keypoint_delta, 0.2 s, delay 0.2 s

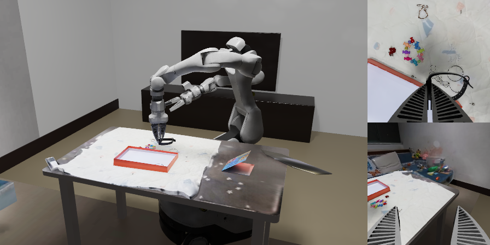R -105 651 2084, -86 37 -35, -37 1 93, 119. L -137 729 1703, 1 100 1, 98 -1 20, 6. Camera 808, 0 34 94, 100 0 0

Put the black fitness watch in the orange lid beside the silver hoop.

L488491436492500498502499500
